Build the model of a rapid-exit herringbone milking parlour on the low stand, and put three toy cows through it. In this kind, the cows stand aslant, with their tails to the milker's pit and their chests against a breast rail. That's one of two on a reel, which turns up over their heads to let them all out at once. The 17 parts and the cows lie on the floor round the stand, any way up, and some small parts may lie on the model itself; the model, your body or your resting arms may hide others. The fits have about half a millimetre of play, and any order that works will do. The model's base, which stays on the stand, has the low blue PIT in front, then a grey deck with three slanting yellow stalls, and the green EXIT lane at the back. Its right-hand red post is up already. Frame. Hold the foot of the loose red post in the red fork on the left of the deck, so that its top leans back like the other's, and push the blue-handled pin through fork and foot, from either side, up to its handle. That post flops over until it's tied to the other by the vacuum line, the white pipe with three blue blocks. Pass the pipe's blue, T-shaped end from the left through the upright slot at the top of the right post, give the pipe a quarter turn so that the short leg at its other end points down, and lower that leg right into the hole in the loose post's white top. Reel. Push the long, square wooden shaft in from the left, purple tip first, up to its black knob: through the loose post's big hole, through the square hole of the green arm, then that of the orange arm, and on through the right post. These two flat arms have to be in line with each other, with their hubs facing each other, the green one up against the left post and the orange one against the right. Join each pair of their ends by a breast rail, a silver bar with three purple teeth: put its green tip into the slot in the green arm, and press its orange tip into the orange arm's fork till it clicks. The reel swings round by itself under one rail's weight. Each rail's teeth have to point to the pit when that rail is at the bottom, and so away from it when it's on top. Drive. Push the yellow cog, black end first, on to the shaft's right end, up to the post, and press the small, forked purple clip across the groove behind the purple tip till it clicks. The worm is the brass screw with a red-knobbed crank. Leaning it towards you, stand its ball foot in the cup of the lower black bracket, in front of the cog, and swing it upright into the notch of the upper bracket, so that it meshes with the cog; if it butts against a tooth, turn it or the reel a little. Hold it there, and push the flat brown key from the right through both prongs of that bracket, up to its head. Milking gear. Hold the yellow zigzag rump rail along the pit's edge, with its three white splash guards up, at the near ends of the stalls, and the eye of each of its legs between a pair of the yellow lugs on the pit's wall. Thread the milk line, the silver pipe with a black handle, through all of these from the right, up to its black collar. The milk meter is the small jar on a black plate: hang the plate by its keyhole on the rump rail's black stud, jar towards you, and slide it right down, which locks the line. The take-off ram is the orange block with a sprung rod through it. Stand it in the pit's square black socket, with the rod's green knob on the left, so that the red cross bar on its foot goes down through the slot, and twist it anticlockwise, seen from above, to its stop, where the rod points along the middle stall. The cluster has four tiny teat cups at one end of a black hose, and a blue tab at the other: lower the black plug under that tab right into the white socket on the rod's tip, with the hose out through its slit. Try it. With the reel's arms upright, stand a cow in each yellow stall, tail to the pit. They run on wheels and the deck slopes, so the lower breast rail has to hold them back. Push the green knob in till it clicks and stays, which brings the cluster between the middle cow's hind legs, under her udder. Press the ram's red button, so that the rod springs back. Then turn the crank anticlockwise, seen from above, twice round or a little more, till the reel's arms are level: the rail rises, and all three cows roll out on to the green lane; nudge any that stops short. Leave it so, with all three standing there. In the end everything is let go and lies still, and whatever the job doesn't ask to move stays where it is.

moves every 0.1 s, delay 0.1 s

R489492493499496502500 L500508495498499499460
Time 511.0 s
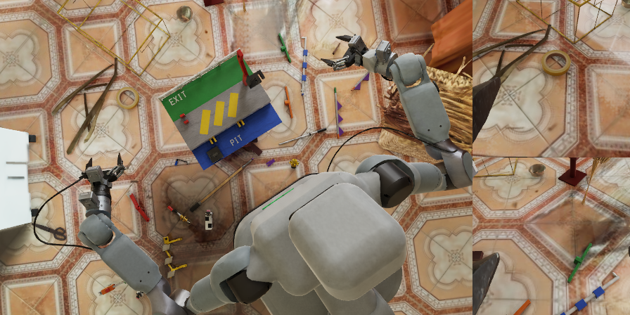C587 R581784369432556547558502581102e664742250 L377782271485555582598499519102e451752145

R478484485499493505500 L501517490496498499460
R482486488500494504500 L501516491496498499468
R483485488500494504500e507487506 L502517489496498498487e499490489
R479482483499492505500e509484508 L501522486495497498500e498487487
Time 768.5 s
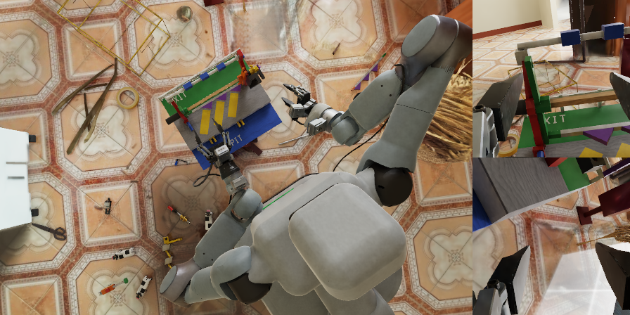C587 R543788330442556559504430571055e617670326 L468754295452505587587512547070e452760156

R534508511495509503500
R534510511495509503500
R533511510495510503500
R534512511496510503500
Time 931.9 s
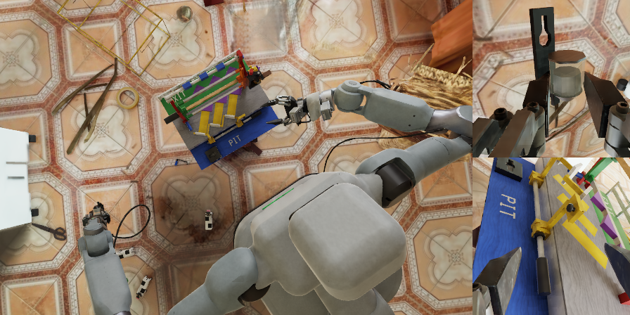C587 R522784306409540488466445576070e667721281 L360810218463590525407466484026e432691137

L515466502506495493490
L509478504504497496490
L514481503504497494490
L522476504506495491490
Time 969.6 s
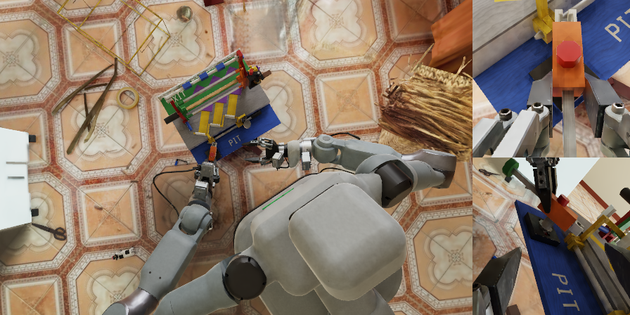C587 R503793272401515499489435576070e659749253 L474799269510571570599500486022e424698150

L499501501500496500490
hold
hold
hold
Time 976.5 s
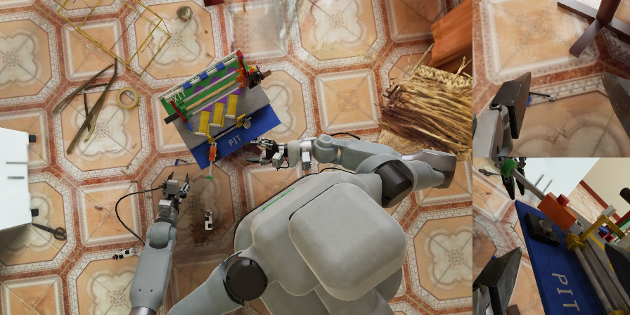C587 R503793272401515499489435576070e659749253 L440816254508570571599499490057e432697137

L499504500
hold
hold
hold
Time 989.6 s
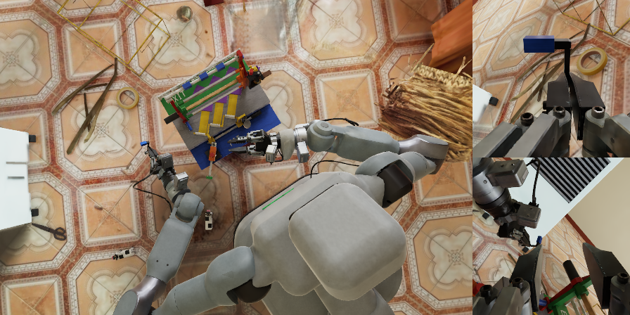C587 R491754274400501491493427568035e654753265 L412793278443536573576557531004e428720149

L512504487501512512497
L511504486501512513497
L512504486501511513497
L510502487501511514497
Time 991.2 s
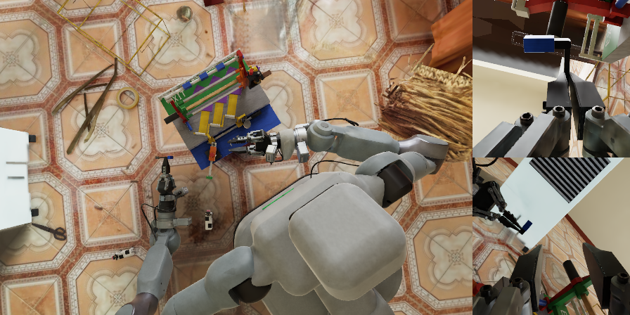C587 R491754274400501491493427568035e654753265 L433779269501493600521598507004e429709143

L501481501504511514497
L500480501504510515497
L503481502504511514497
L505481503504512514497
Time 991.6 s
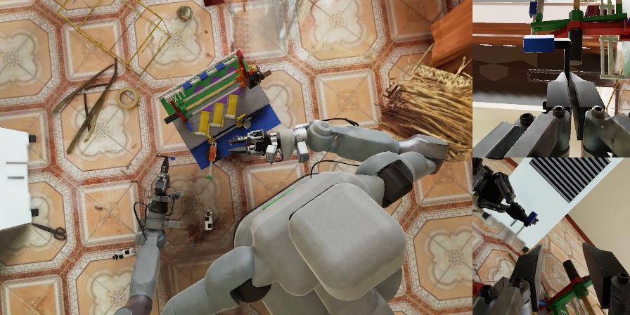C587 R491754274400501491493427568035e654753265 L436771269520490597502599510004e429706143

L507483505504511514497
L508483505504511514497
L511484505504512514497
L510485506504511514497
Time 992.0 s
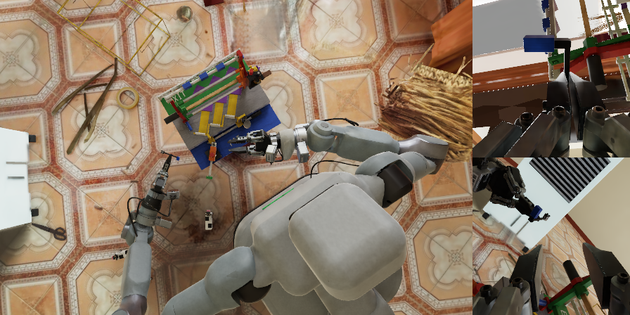C587 R491754274400501491493427568035e654753265 L441765270540491591484597516004e428704143

L513486507504511514497
L515487508503512514497
L517487509503512514497
L518487509504512513497
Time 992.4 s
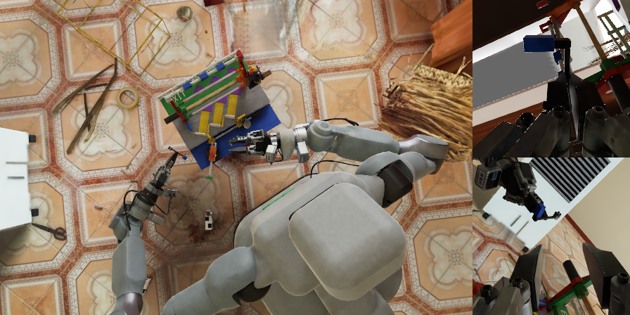C587 R491754274400501491493427568035e654753265 L447761272555497583469592523004e428704144

L519488509504512512497
L517490508503510510497
L513491507503508508497
L511494506502506506497
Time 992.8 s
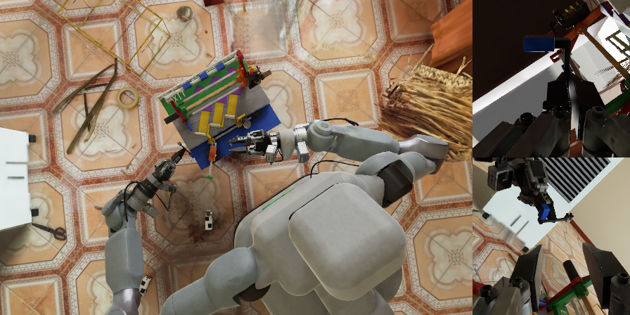C587 R491754274400501491493427568035e654753265 L456758275569507572457584534004e427706146

L510494505502505505497
L509495504502504504497
L508496504502504503497
L507497503501504503497
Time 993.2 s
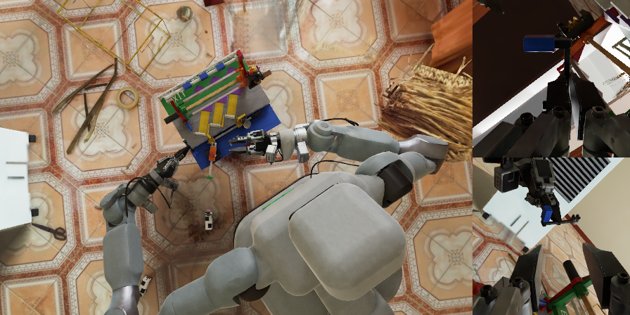C587 R491754274400501491493427568035e654753265 L460756276573511567453580538004e426707147

L507496503501504503497
L506496503501503503497
L504496503
L501498502
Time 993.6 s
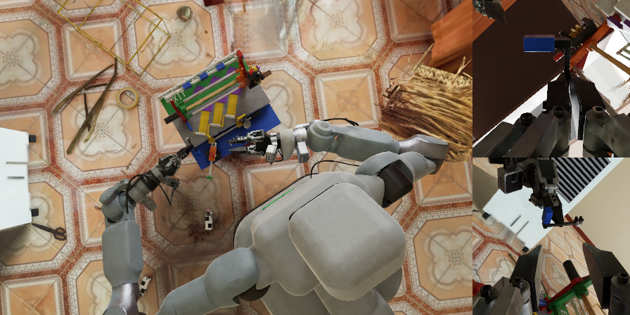C587 R491754274400501491493427568035e654753265 L462756277576513564452577541004e426708149

L501499501
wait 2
L511497504502506506497
L521495507503511511497
L515491507503507507497
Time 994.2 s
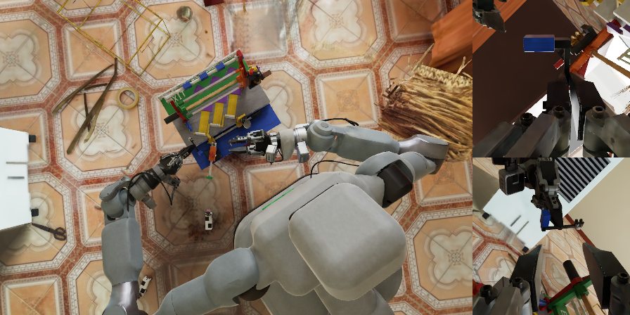C587 R491754274400501491493427568035e654753265 L464756277577517561450575543004e426709149

L512493505502506506497
L514498504501507508497
L515493507502507506497
L512496505502505505497
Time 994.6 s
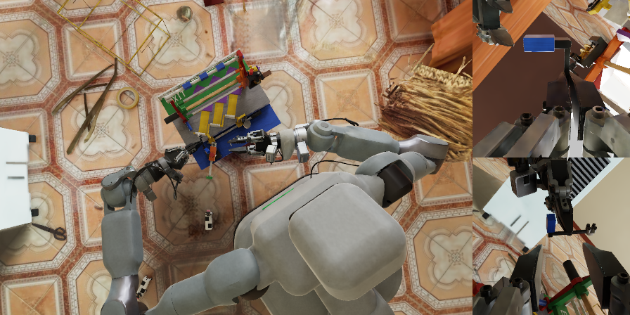C587 R491754274400501491493427568035e654753265 L471754279582525552447567552004e424712154

L509497503502504504497
L508498502501504504497
L508497503501504503497
L508496503501504503497
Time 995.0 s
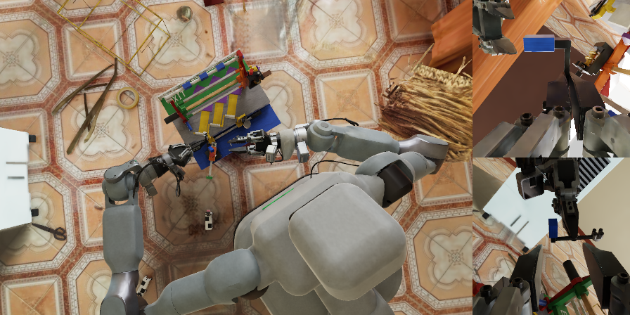C587 R491754274400501491493427568035e654753265 L475754281583530547446563556004e423713157

L508498502501503503497
L506497502501502502497
L503499501e498496504
Le498495503
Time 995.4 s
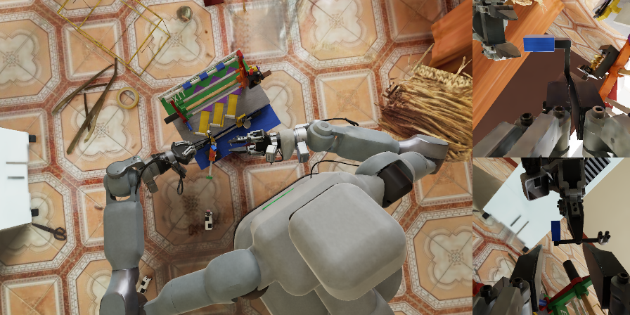C587 R491754274400501491493427568035e654753265 L477753282584532545446560558004e423714159

hold
hold
hold
hold
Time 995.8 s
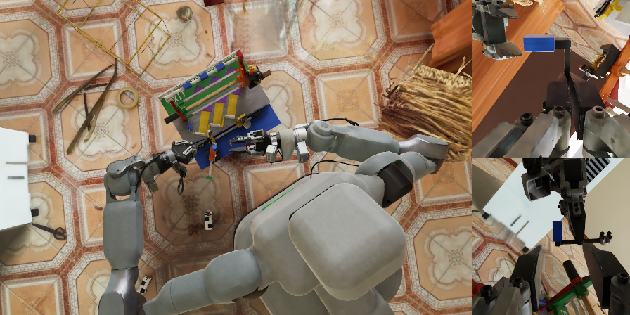C587 R491754274400501491493427568035e654753265 L477753282584532544446560559004e422713159

hold
hold
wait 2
R490501498500500499489
R482502497500500499489
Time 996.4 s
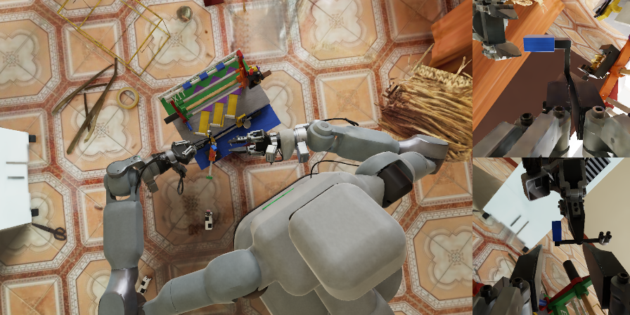C587 R490754274400501491493427568033e653754265 L477753282584532545446560559004e422713159

R486500498500500500493
R489502499
R488502499500500499500
R489502499
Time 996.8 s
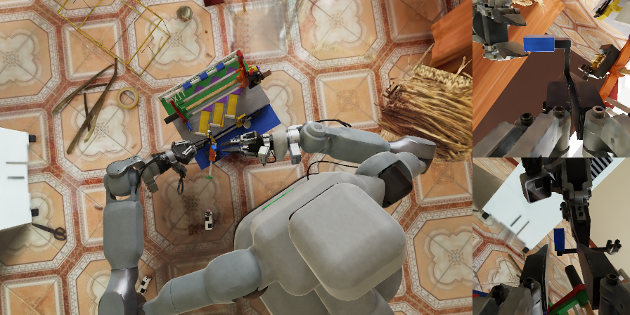C587 R485754273400501491493427568025e648759265 L477753282584532545446560559004e422713159

R491502500
R493503500500500499500
R493502500
R493501499
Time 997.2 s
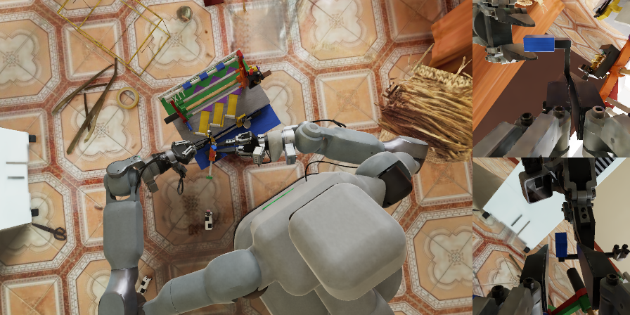C587 R480755273400502491492428569025e644763265 L477753282584532545446560559004e422713159

R493502499
R494502500
R497502501
hold
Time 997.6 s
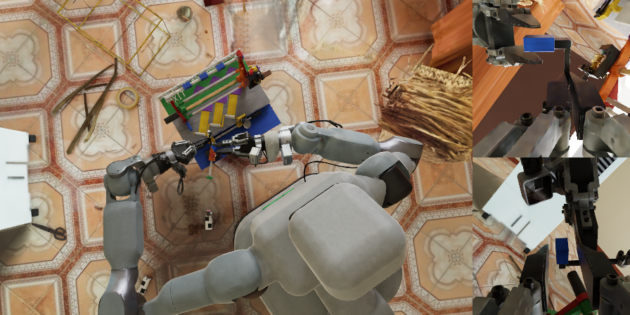C587 R478755273400502491492428569025e641765265 L477753282584532545446560559004e422713159

hold
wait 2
R500501500500500499476
R500500500500500499476
R500499499500500500486
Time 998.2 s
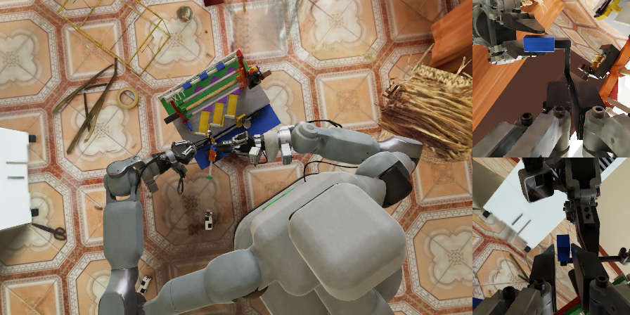C587 R478756273400503491491428569012e641765265 L477753282584532545446560559004e422713159

R500499499500500500491
R500499499500500500491
R500499499500500500491
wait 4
L500500500500501500514
L500500500500501500512
L500500501500500500509
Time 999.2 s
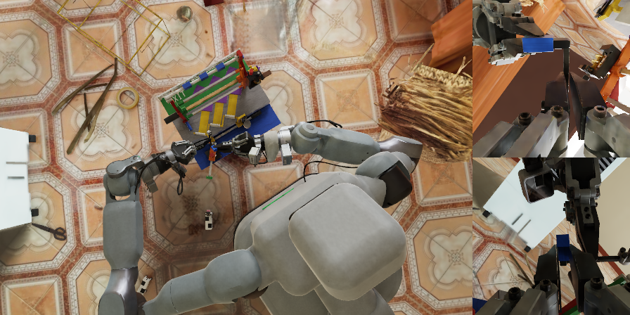C587 R478755273400503491491428568010e641765265 L477753281584532544446560559009e422713159

R500502501
R500502501
R500501501
R500501501
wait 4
L491496495
L484494491
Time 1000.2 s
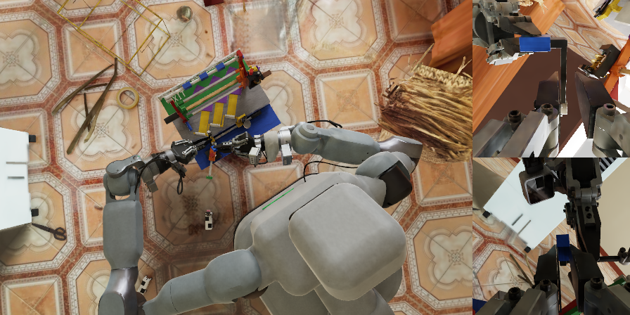C587 R478755272400503491491428568010e641765265 L477753281584532544446560559014e422712159

L479495493
L487497497
L489497497
L488496495
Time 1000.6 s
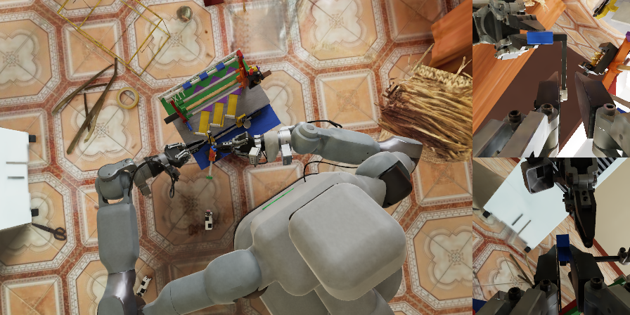C587 R478755272400503491491428568010e641765265 L472751278584532544447560559014e422711157

L487496496
L490497497
L491498497
L491498497
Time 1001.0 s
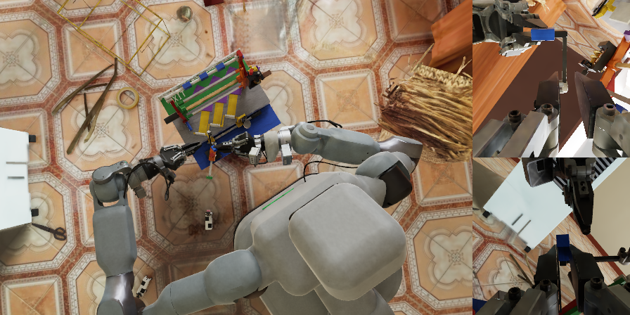C587 R478755273400503491491428568010e641765265 L469749277584532544447560559014e423710156

L490498498
L491498498e499492499
L494499499e499492499
L496500499
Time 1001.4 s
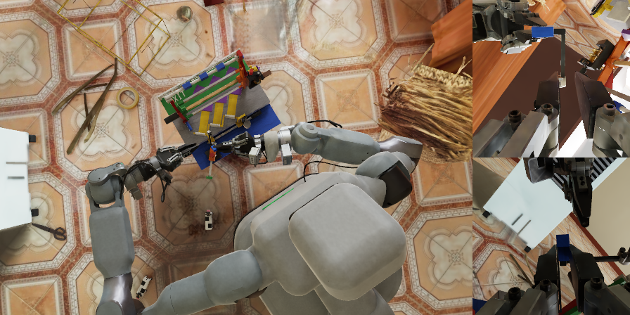C587 R478755273400503491491428568010e641765265 L466748276584532544446560559014e423708156

L498500500
L498500500
L498500500
L498500500
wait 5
L495500501500502505540
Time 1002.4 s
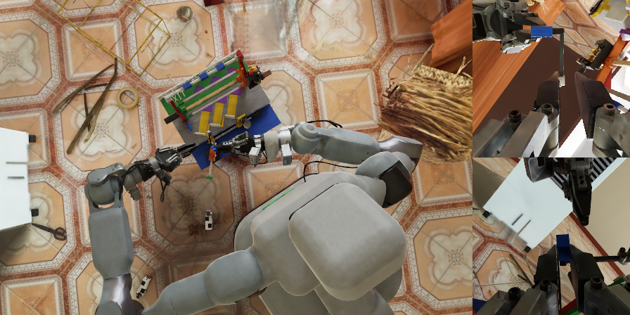C587 R478755273400503491491428568010e641765265 L466748276584532544446560559014e422707156

L491501503501504510540
L490499506503507513540
L490501506502508515527
L491503506502508515515
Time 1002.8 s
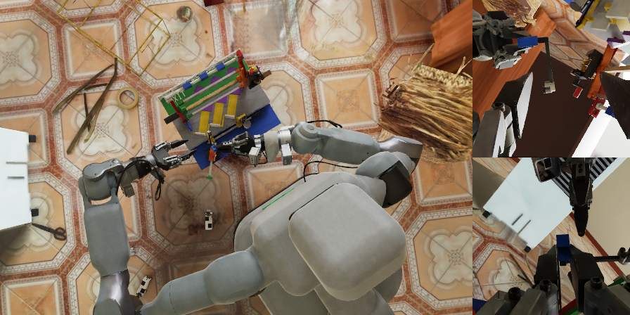C587 R478755273400503491491428568010e641765265 L462750276580545539441550564059e421707159

L493506506502508515506
L496513505501509515500
L499518504500510514500e493492520
L501520504499510513500e493490521
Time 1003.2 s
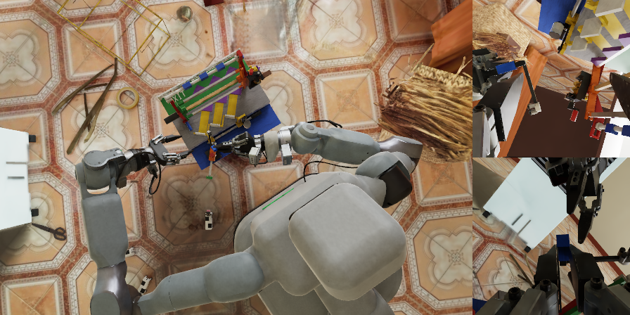C587 R478755273400503491491428568010e641765265 L459755278572562530440535572069e419707166

L501520504498510514500
L503516506499510514500
L504512506500511514500
L505509506500511514500
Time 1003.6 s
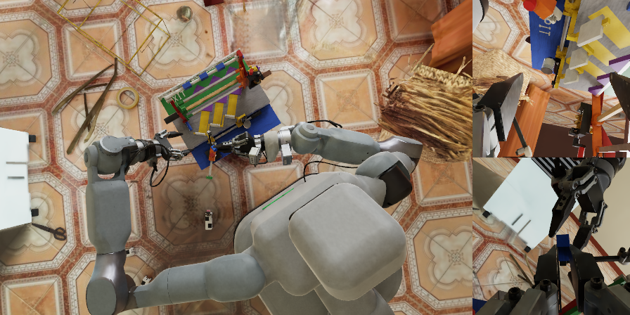C587 R478755273400503491491428568010e641765265 L458764280561577520444524579069e417704174

L507507507501511514500e496482522
L512509507500511514500e497478523
L513512507499510515500
L516513506499509513500
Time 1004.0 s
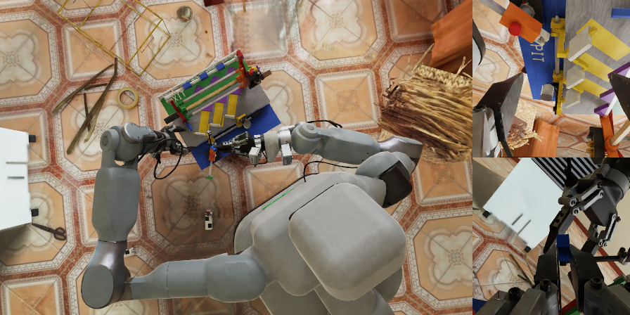C587 R478755273400503491491428568010e641765265 L460768283545588512452512587069e416698183

L515511504499507511500
L513510503499506509500e501479520
L510507502499505505500e501476516
L506505500499504505500
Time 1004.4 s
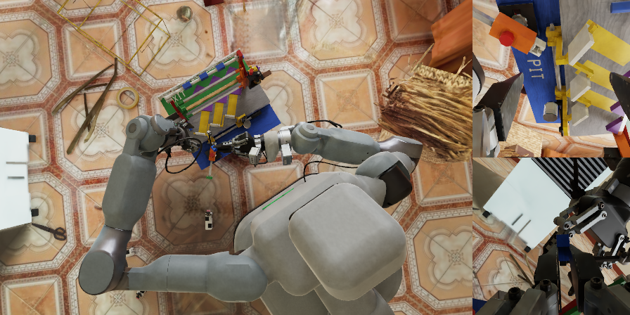C587 R478755273400503491491428568010e641765265 L465773285533594508459507591069e416694192

L506505501499503505500
L508505501499503504500
L507505502500502504500e503481512
L506505502500502504500e504477512
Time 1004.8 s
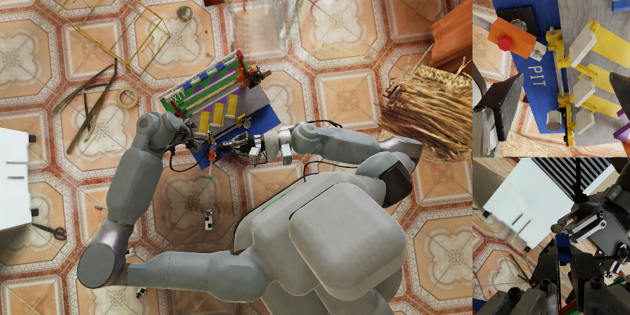C587 R478755273400503491491428568010e641765265 L467775285527596506461505592069e416690196

L504504500499503504500
L504503499
L502501499
hold
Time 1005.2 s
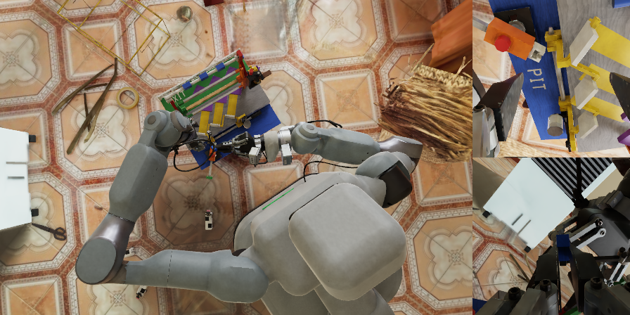C587 R478755273400503491491428568010e641765266 L468776286524597505463504593069e417684199

hold
R500499502497501500491e501499502
R499498504490504497491e501496509
R499501504484505494491e501493518
R501503499482505492491e501492522
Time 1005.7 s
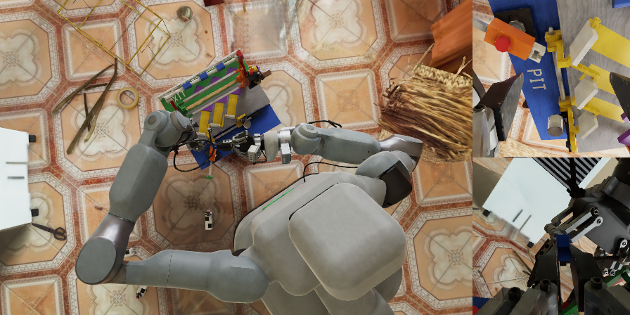C587 R478756275400506495492436577010e641764268 L468776286524597505463504593069e417684199

R503510497484504490491e501492520
R503507494489502493491e500494514
R501501496496500497491e500497507
R500499497
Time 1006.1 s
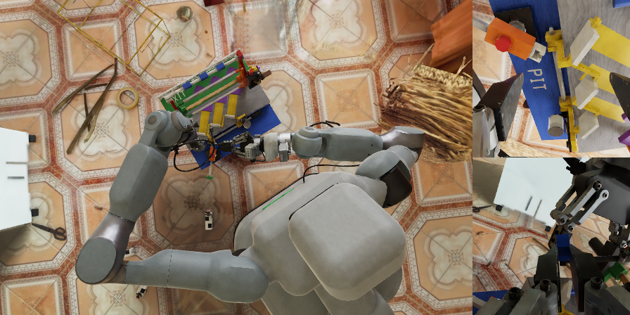C587 R479759274402517498491454588010e641761274 L468776285524597505463504593069e417684199

R500498499
hold
hold
R499499497e500496509
R497504495497500500491e499487528
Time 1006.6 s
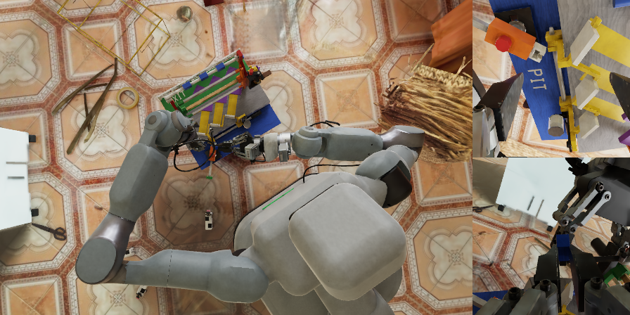C587 R479759274402517498490454588010e641760276 L468776285524597505463504593069e417684199

R497512496495501499491e498479542
R500516501497502497491e498480534
R501510500e499491516
R500503499
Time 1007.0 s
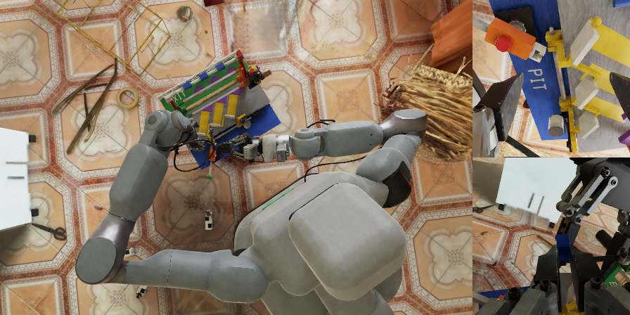C587 R478762273402519499491459591010e641754287 L468776285524597505463504593069e417684199

hold
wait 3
R499503499499501500491e498497507
R498509499496502498491e494491519
R499513499495502497491e493489521
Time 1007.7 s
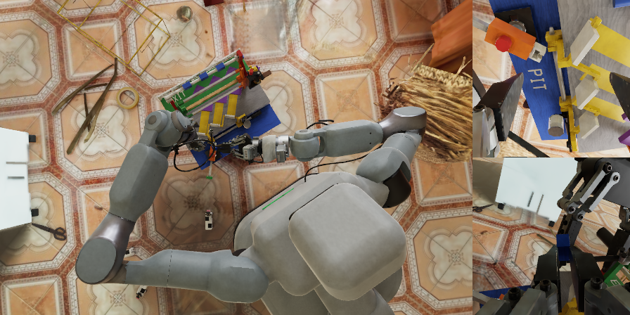C587 R478764273402520500492461592010e640753290 L468776285524597505463504593069e417684199

R500507500e497493511
R500502499
hold
hold
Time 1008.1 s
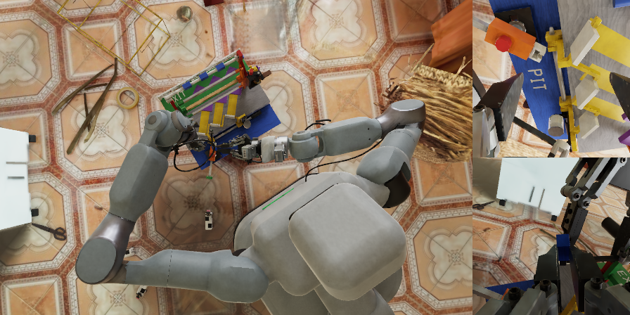C587 R477766273402522501493464593010e638751295 L468776285524597505463504593069e417684199

hold
R499502500497502499491e497499504
R498508502490506497491e489497513
R498514501486508494491e484495520
R500515499490506493491e485496517
R500506497497502497491e492498508
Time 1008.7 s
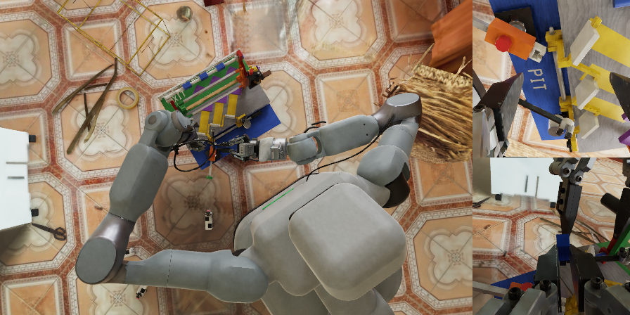C587 R477770275404528506500477597010e635749299 L468776285524597505463504593069e417684199

R499499497
R499498498
R500498499
R500498499
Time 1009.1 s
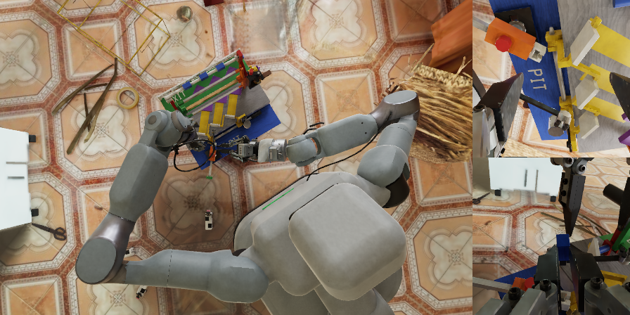C587 R477772274405531507501480598010e633749301 L468776285524597505463504593069e417684199

R500498499
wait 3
R499502501498502498491e497502501
R498507503494504496491e492504503
R497507501494504496491e491504503
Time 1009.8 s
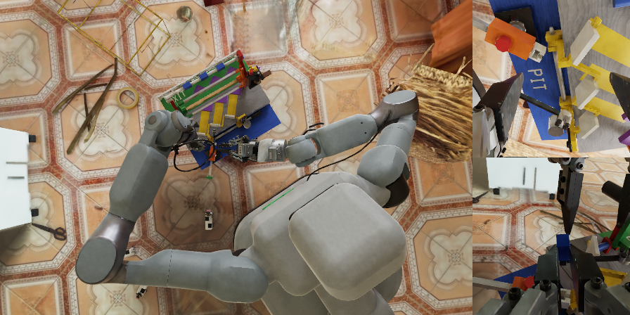C587 R477773275406533508503483598010e633749301 L468776285524597505463504593069e417684199

R499504501498502498491e495502502
hold
hold
hold
